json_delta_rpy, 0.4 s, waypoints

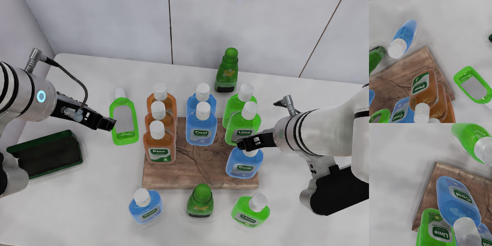R 362 -73 231, 39 16 -91, -38 92 0, 48. L 353 218 317, 37 -21 -91, 47 88 -2, 56. Camera 102 55 764, 48 2 -88, 4 -100 0

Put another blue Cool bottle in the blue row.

{"right": {"position": {"x": -0.4, "y": 0.2, "z": -34.1}, "rotation": {"roll": 0.0, "pitch": -0.1, "yaw": 0.2}, "grip": 0.67}, "left": {"position": {"x": 0.2, "y": 0.0, "z": 0.0}}}
